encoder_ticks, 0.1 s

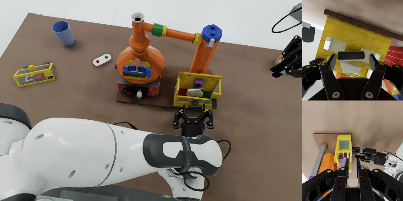R joints 44 -1 -44 -100 24 93 84, 538 -298 303, -8 41 -91, -100 -8 6, 17. L joints -50 26 -16 -116 109 114 21, 491 -106 83, 97 -2 -25, -6 94 -32, 72. Camera 140 4 763, 45 8 -89, 19 -98 1
2546,2034,1545,915,2318,3110,3005,17,1477,2342,1860,729,3285,3351,2285,72

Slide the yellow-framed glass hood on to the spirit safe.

2546,2034,1545,915,2318,3110,3005,17,1475,2337,1859,725,3284,3346,2286,72
